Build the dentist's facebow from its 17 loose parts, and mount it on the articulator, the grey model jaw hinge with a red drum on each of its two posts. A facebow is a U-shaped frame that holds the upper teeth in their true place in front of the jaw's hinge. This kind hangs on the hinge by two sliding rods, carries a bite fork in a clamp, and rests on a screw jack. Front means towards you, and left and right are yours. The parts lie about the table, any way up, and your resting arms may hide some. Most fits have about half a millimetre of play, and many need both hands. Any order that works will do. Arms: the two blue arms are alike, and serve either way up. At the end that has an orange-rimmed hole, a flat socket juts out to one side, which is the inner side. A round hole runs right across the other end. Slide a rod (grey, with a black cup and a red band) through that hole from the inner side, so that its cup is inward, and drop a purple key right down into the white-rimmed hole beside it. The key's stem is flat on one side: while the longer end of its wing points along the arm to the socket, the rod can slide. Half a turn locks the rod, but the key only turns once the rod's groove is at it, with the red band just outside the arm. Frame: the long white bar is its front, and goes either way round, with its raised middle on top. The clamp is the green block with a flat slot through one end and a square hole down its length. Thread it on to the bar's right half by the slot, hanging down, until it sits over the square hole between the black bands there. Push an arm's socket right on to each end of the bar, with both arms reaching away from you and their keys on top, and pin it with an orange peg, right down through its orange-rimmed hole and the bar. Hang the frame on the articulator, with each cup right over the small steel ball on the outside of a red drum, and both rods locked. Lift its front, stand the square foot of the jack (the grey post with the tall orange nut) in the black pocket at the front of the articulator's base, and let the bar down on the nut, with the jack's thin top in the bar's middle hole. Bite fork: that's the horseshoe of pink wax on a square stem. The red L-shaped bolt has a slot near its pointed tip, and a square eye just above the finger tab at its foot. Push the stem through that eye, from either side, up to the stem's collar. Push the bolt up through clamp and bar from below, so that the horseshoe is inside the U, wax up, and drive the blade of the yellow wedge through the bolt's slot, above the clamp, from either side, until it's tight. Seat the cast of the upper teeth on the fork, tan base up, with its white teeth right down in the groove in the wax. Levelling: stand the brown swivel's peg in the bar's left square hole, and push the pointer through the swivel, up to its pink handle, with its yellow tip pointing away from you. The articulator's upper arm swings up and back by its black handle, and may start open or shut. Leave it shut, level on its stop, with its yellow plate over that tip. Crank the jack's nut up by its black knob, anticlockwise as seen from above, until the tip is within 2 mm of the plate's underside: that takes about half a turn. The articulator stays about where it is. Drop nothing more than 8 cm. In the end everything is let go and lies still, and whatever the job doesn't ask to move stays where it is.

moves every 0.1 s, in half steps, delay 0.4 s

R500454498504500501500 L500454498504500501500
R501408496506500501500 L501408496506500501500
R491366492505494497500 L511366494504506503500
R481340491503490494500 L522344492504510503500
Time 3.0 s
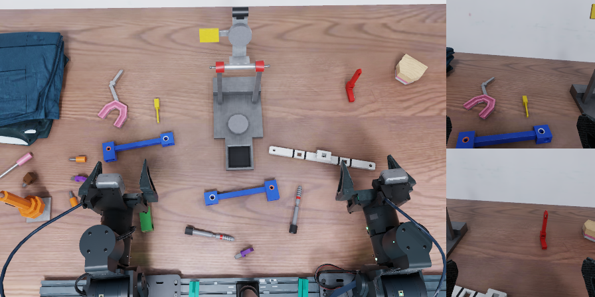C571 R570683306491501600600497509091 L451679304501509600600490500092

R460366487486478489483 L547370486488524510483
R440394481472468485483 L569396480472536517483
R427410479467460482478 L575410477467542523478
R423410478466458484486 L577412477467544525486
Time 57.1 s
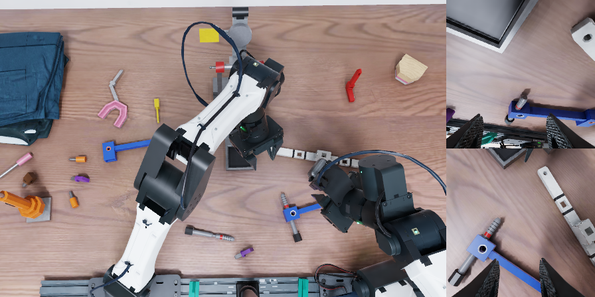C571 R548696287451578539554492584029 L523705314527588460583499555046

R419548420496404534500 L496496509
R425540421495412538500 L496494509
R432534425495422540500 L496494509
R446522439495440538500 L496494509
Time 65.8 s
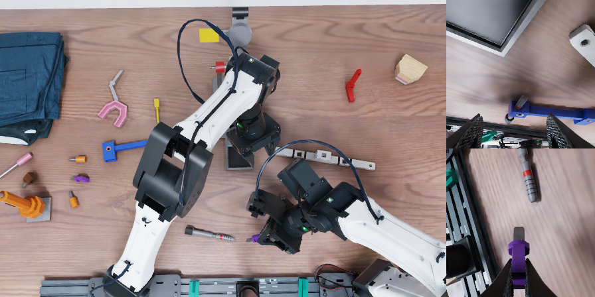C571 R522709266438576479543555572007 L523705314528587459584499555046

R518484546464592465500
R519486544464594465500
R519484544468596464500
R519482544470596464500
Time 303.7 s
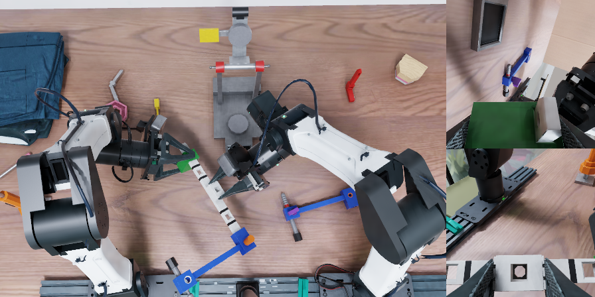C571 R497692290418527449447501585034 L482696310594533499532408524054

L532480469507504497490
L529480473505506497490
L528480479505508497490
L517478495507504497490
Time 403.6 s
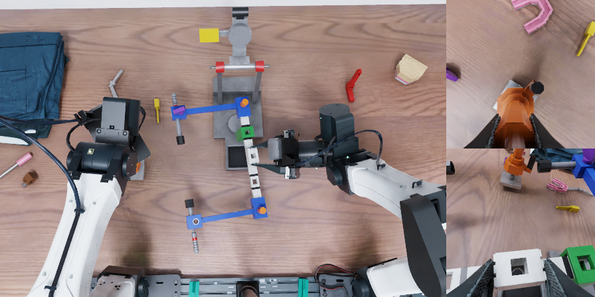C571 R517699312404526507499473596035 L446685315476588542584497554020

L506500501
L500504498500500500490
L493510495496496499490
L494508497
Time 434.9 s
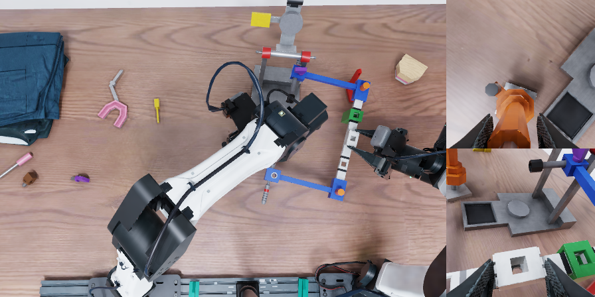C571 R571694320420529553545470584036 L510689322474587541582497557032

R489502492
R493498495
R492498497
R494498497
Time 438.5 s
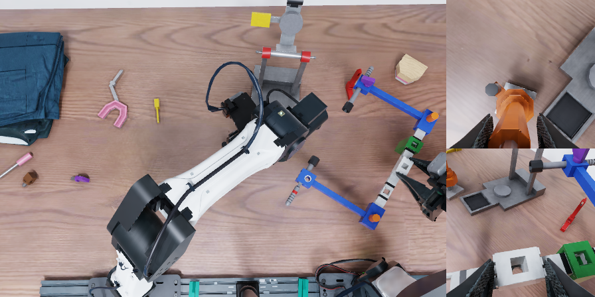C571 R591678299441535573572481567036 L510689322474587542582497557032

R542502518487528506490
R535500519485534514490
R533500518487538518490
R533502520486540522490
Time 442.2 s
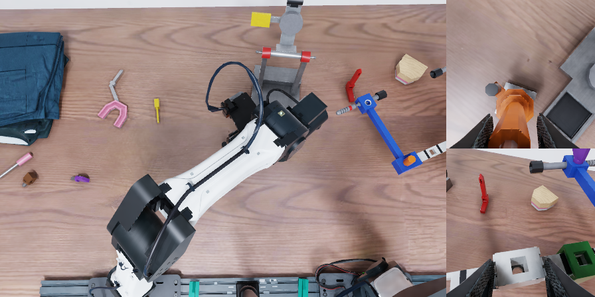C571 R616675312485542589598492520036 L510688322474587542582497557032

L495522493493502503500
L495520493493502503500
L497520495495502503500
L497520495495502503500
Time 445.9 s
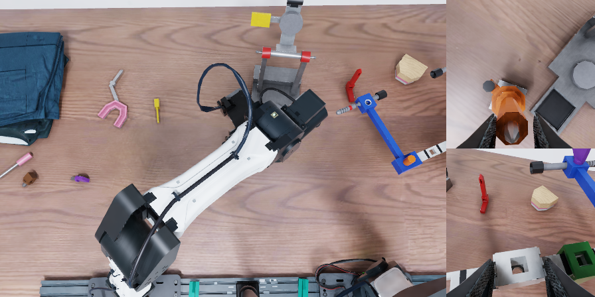C571 R616675312485542589598492520036 L511683322480587545582489557022

L500500500500500500491
hold
hold
hold
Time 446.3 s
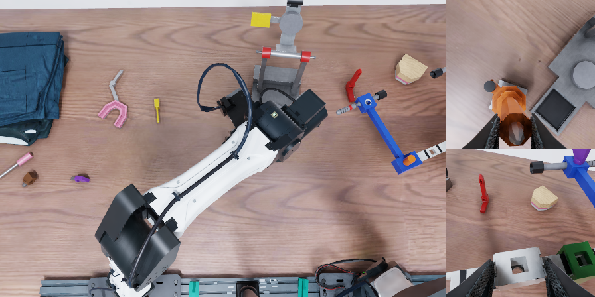C571 R616675312485542589598492520036 L511683322480587545582489557021

L507484505
L512466510
L498462502500504498490
L479474490498508498490
L447494476495516503490
L422496470497522506490
L408500471499528508490
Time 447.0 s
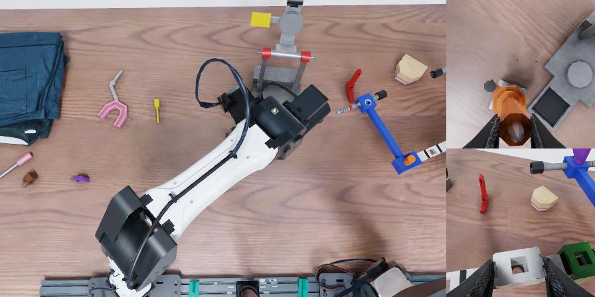C571 R616675312485542589598492520036 L512678323482587546581487557021

L402506470500534510490
L399514465498536514490
L399516464495540515490
L416516469496536513490
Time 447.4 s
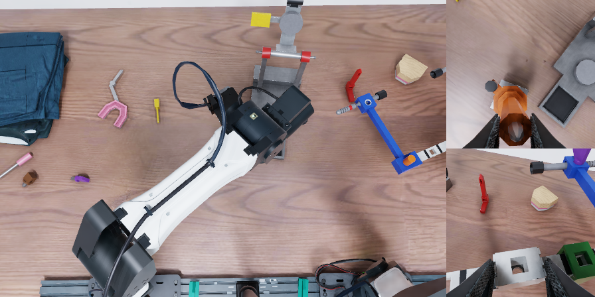C571 R616675312485542589598492520036 L502677319486588546585487551021

L436516474496534513490
L466516484496526509490
L485514491497518508490
L491512496497510508490
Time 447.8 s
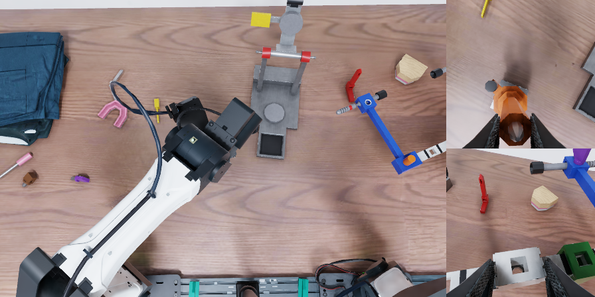C571 R616675312485542589598492520036 L485678313489587548592490539021

L487510496498504510490
L486510498499502508490
L488510498499502508490
L488510498499502508490
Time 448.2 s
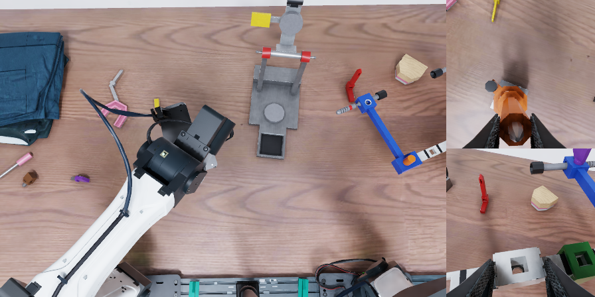C571 R616675312485542589598492520036 L482678311491587548595493530021

L488510498499500508490
L488510498499500508490
L488510498499500506490
L488510498499500506490
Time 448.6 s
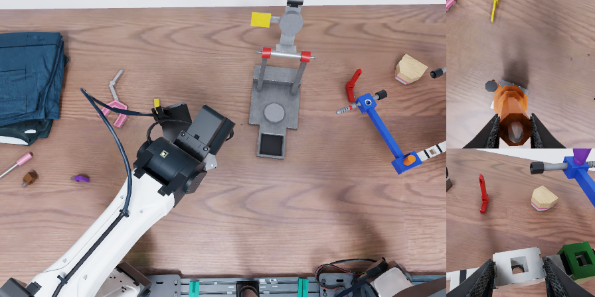C571 R616675312485542589598492520036 L482678311491587548595494530021

L488510498499500508490
L488510498499500508490
L488510498499500506490
L488510498499500506490
L488510498499500508490
L488510498499500508490
L485536493500502502490
L484562489499504496490
L484560489
L490542488496504501490
L497528491496504501490
L496528491493504503490
L499518496496502501490
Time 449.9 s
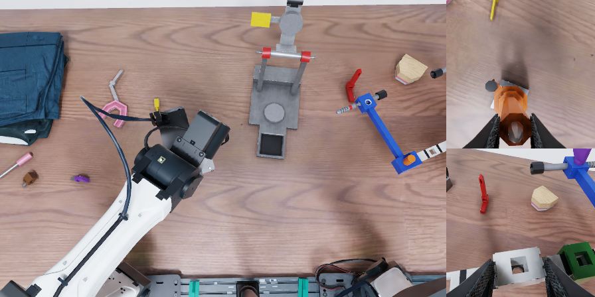C571 R616675312485542589598492520036 L480683311493587549595491530021

L502506500496500499490
L502506500
L502506500
L502506500
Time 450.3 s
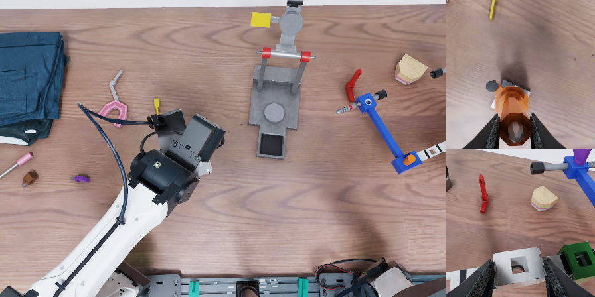C571 R616675312485542589598492520036 L480683311494586550595490529021

L502506500
L502506500
L502506500
L502506500
L502506500
L502506500
L502506500
L502506500
L500506498
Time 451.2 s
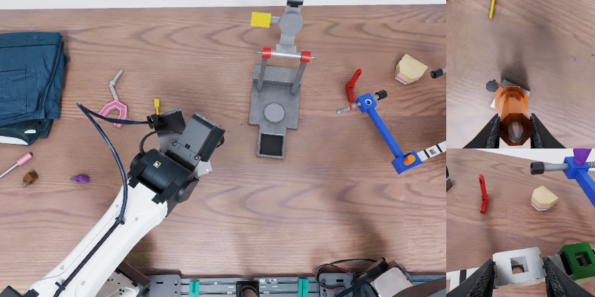C571 R616675312485542589598492520036 L480683311494587550595490530021

L500506498
L500506498500500500516
L500506498500500500516
L500506498500500500511
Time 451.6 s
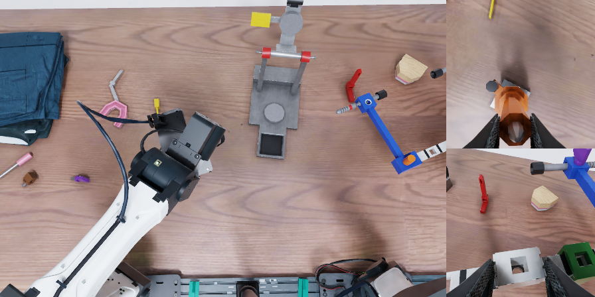C571 R616675312485542589598492520036 L480683312494587550595490530021

L500506498
L498506498
L498506498
L498506498
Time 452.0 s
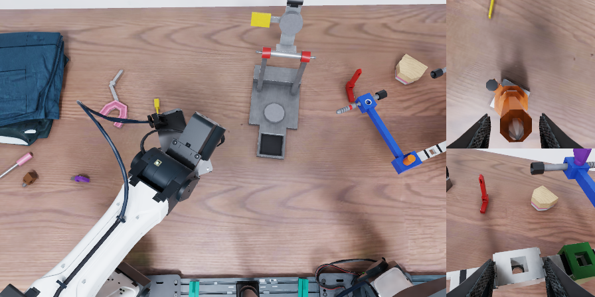C571 R616675312485542589598492520036 L480683311494587549595489529035

L498506498
L498506498
L498506498
L498506498
L499506496
L498504498
L498504498
L498504498
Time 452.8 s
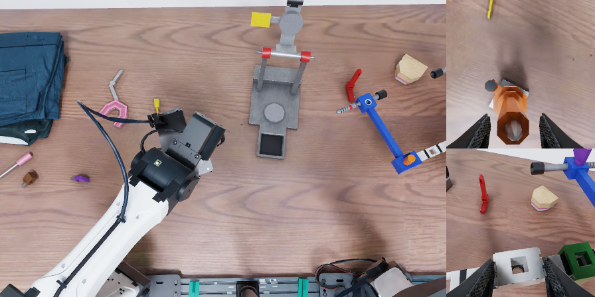C571 R616675312485542589598492520036 L480684312495587550595489529035

L498504498
L498504498
L498504498
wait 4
L502478488502502502500
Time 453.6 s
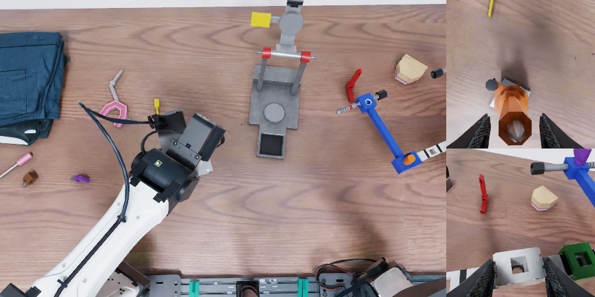C571 R616675312485542589598492520036 L480684311494587549595490529035

L506456477503502505500
L504448476501510504500
L508438491505516497500
L499466496498536500500
L497496493489556504500
L495510493489578506500
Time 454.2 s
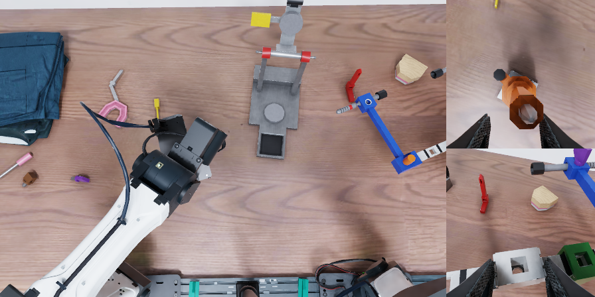C571 R616675312485542589598492520036 L480683307492588546596494528035

L499516492491594506500
L504512491499598506500
L512508492506598503500
L514504490508584501500
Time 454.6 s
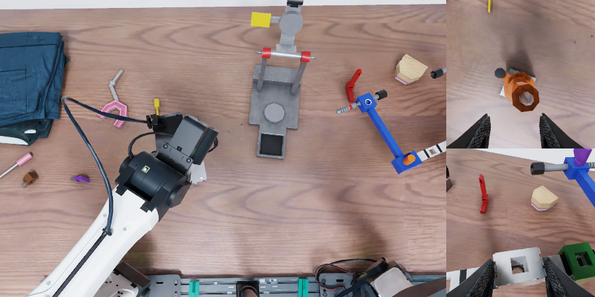C571 R616675312485542589598492520036 L478681307500589545599494511035

L514502490508570501500
L516498493506548499500
L515496495504532499500
L514482501505518497500
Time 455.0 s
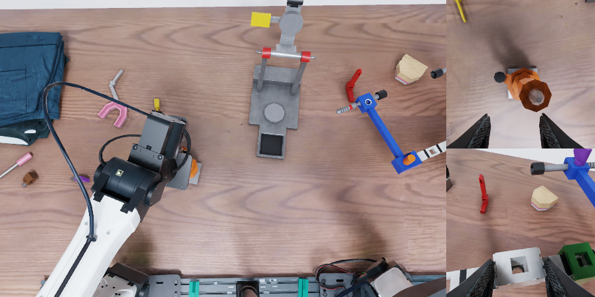C571 R616675312485542589598492520036 L476683306516590542596497472035

L511470506507508493500
L509470508507506493500
L509470508507504493500
L509472508507504495500
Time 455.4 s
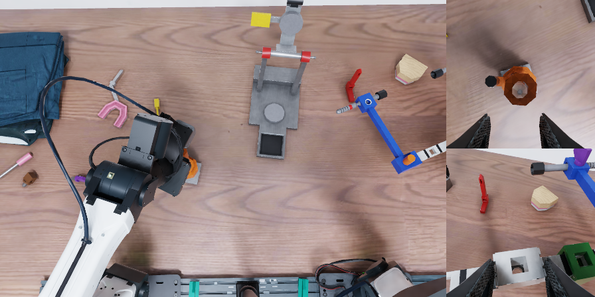C571 R616675312485542589598492520036 L477684305522589540589498455035

L507472507507504495500
L507472507507504495500
L507472507507504495500
L507472507507504495500
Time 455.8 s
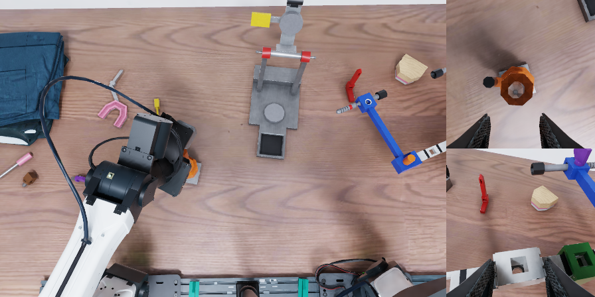C571 R616675312485542589598492520036 L477684305523589539589497455035

L507472507507504495500
L507476507505504495500
L504486503
L502496500
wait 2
L504528501495506503500
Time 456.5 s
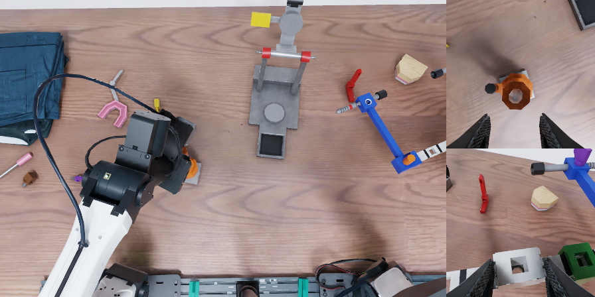C571 R616675312485542589598492520036 L478680306525587542589497454035

L505556505491510506500
L506566509489512506500
L507576505485512505500
L512562500489510504500
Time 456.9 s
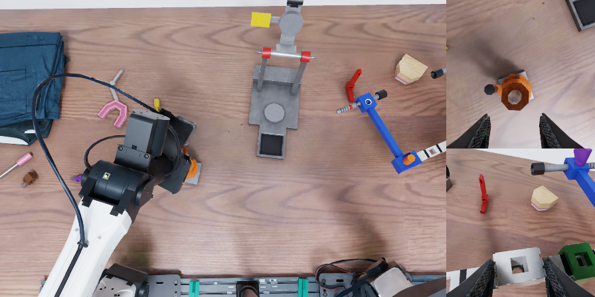C571 R616675312485542589598492520036 L478680306526587542588497453035

L515552495491510503500
L512546490491508503500
L510544492491506503500
L508540491489502502500
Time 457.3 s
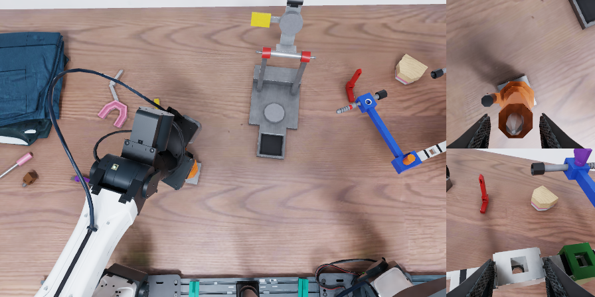C571 R616675312485542589598492520036 L480686310526588540586498449035

L506538489490500500500
L506534487490500500500
L506532487490500500500
L503512494496498499500
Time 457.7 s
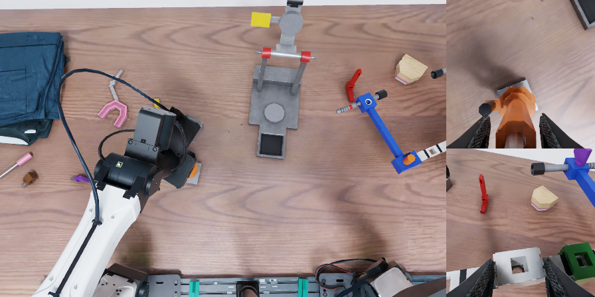C571 R616675312485542589598492520036 L480688311527588540585498448035

L500494502500496498500
L500494502
L502496502
L504496501
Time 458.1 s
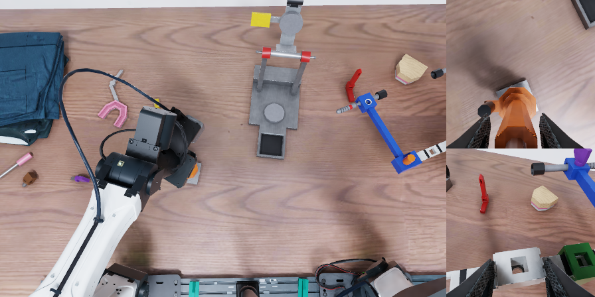C571 R616675312485542589598492520036 L481688311527587540585497448035

L504496501
L504496501
L504496501
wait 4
L500502498500498500491
L500502498500500500491
L498502500500500500482
L498502500500500500482
L500502498500500500486
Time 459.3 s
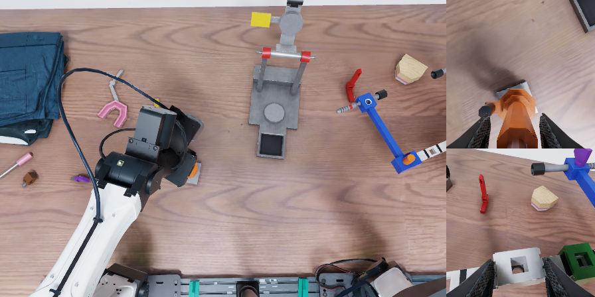C571 R616675312485542589598492520036 L481688311527587540586497449032

L500502498500502500491
L500502498500502500491
L500502498500502500491
hold
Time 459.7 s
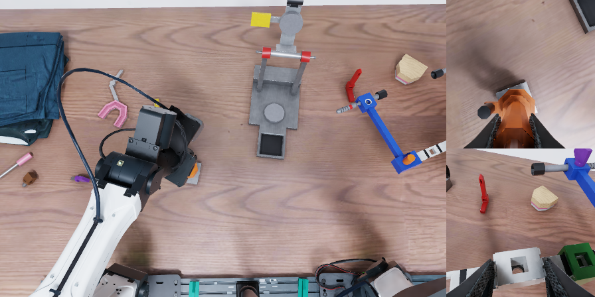C571 R616675312485542589598492520036 L481688311527587540586497450020

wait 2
L507478495
L511454494500506500490
L517444505502502502490
L529440521505500505490
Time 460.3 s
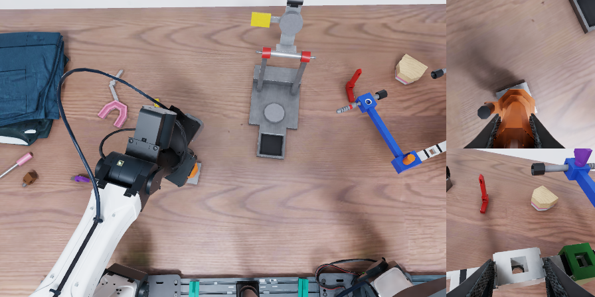C571 R616675312485542589598492520036 L481688311527587540586496450020

L559450535505498505490
L578468542501494504490
L595482548501490504490
L603490549504486503490
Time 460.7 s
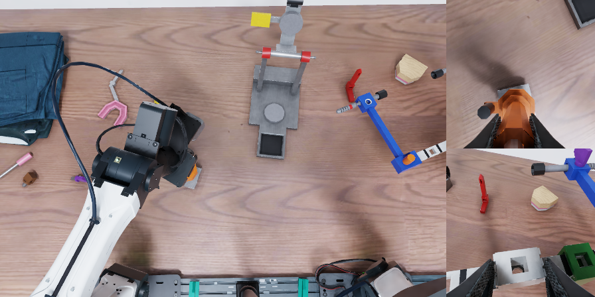C571 R616675312485542589598492520036 L483681310528588538585496448020

L603498549504484503490
L603502551506482501490
L604508553506482501490
L604514553506484501490
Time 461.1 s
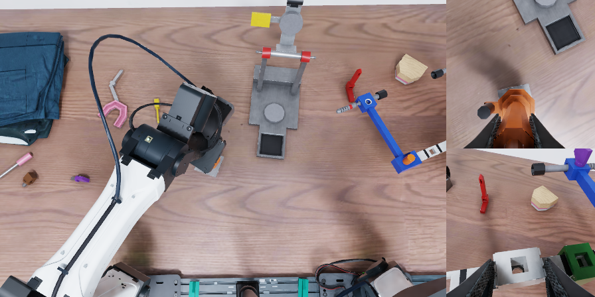C571 R616675312485542589598492520036 L499677315527589537584497446020

L603524551506484503490
L599530550508486503490
L580534543508486503490
L561536535508488501490
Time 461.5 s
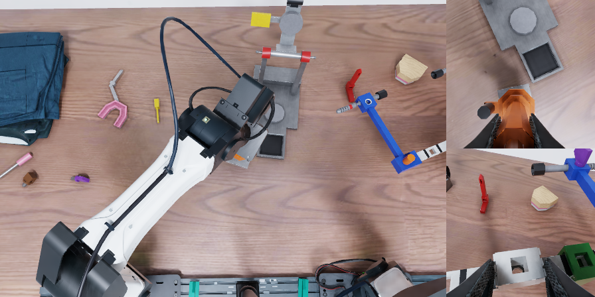C571 R616675312485542589598492520036 L517679322526589538586497449020

L532522526508490501490
L515510519508492501490
L504492513506494499490
L498474512505494495490
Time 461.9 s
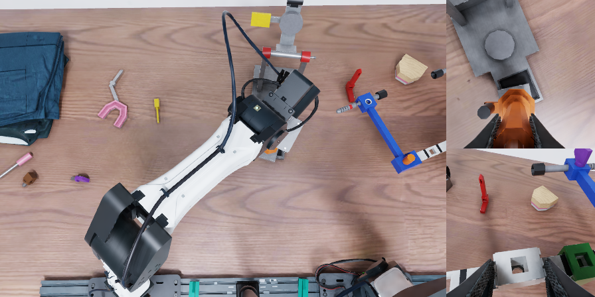C571 R616675312485542589598492520036 L532685327524589538588498452020

L498476512505496495490
L500476510507496495490
L503478507507496495490
L503480507507496495490
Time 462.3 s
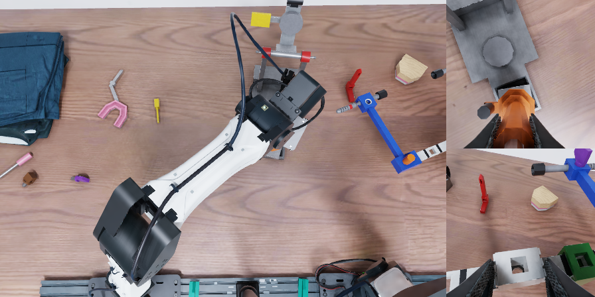C571 R616675312485542589598492520036 L532685328523589540589498454020

L501480508507496495490
L501480508507498497490
L501480508507498497490
L503478509507498497490
L503478509507498497490
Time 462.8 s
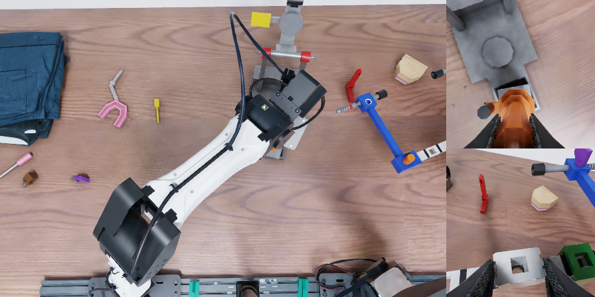C571 R616675312485542589598492520036 L532684328523589540589497454020

L503478509507498495490
L503478509507498495490
L503480509507498497490
L503478507507498497490
L505478505509488497490
L506478501510480500490
L503500507508470503490
L503520509504466509490
L496540509502474511490
L488556508502482513490
L487550504502488511490
L488552500500492512490
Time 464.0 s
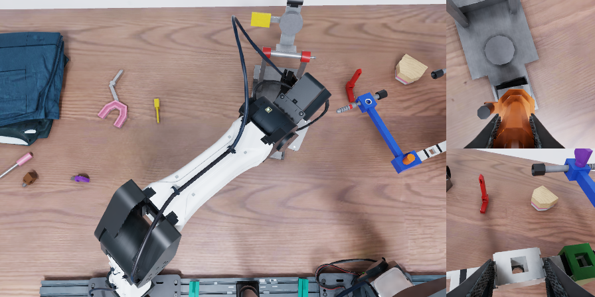C571 R616675312485542589598492520036 L533684327520588543593497463020

L487552496496496513490
L487552494496496513490
L487520502499496506490
L488490508502496498490
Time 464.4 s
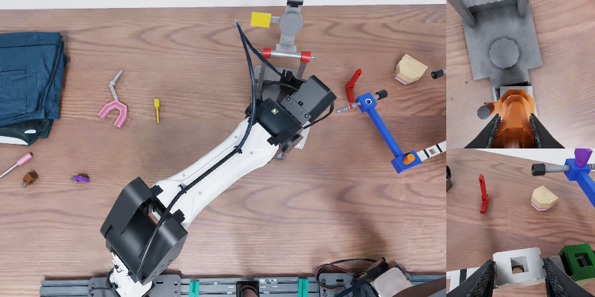C571 R616675312485542589598492520036 L533685329517587546595498469020

L488492508
L493492503
L493494503
L493494503
L493494503
L493494503
L493494503
L493494503
L493494503
L493496503
L496498501
L496496501
L496496501
L496496501
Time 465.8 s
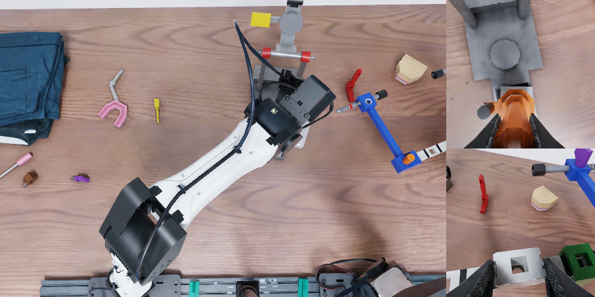C571 R616675312485542589598492520036 L533684329517587546595497470020

L496496501
L496496501
L498496502
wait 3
L502518500501486506490
L505536497498476512490
L504536499498470512490
L511532504501470508490
L513530504501480506490
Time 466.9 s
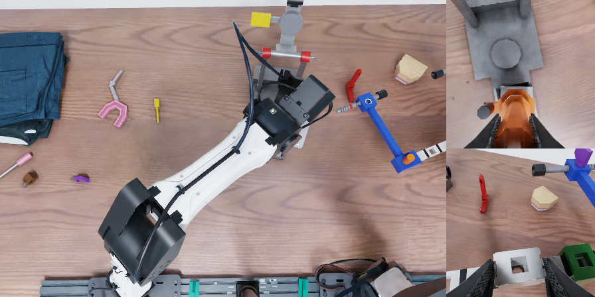C571 R616675312485542589598492520036 L532684329517587546596497471020

L510530502499488508490
L510530502498494510490
L512530502498498510490
L509512506499500504490
